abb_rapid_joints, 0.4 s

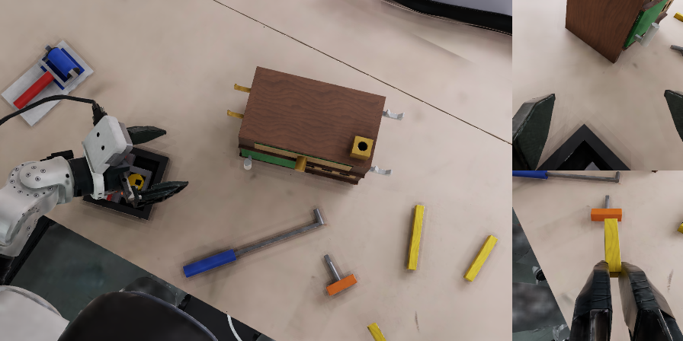R joints 31 -77 7 2 53 -35 51, 153 -223 54, 42 77 -47, 86 -50 -4, 10. L joints 13 35 16 -28 -35 34 -38, 233 160 53, 68 -61 -39, -55 -79 27, 82. Camera 146 -27 832, 17 10 -98, 50 -87 0
T_ROB_R: MoveAbsJ [31.3,-77.5,7.4,2.4,53.3,-35.5,51.4], vmax, fine, tool0;
T_ROB_R: g_MoveTo 10.0;
T_ROB_L: MoveAbsJ [12.7,35.0,16.5,-28.1,-35.3,34.4,-38.1], vmax, fine, tool0;
T_ROB_L: g_MoveTo 81.8;

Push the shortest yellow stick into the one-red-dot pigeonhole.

T_ROB_R: MoveAbsJ [43.9,-85.3,-2.8,-24.3,64.5,-26.7,24.1], vmax, fine, tool0;
T_ROB_R: g_MoveTo 0.0;
